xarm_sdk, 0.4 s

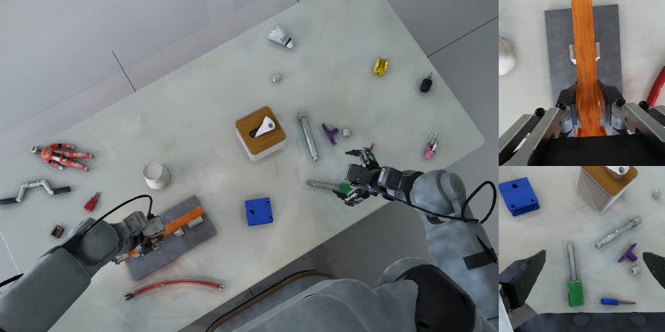R 279 -335 192, 54 25 -81, 67 -71 23, 100. L 371 150 105, 1 -28 -96, -100 -3 0, 20. Camera 143 0 1365, 21 -12 -97, -48 -88 0
right.set_servo_cartesian([279.4, -334.9, 192.0, 164.2, -33.2, 52.3])
right.set_gripper_position(850)
left.set_servo_cartesian([371.3, 149.7, 105.5, -179.8, -16.5, -88.3])
left.set_gripper_position(169)

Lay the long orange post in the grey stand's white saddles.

right.set_servo_cartesian([279.4, -334.8, 191.9, 164.2, -33.2, 52.3])
left.set_servo_cartesian([371.1, 150.2, 96.7, -179.9, -16.4, -88.3])
left.set_gripper_position(0)
